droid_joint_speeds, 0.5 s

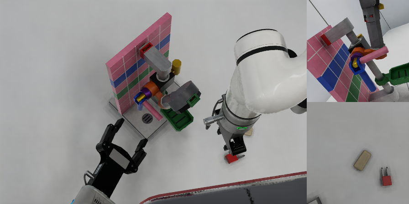R joints 82 86 -171 -92 -96 -58 347, 264 -114 138, 1 -6 -100, -99 -16 0, 27. L joints 5 -107 154 67 -44 38 56, 302 70 126, 80 -53 -28, -59 -62 -52, 58. Camera 100 55 831, 35 -6 -93, -16 -99 0

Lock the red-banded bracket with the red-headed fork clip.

[-0.03, 0.26, 0.12, 0.10, -0.19, -0.34, 0.11, 0.56, 0.00, 0.00, 0.00, 0.00, 0.00, 0.00, 0.00, 0.05]
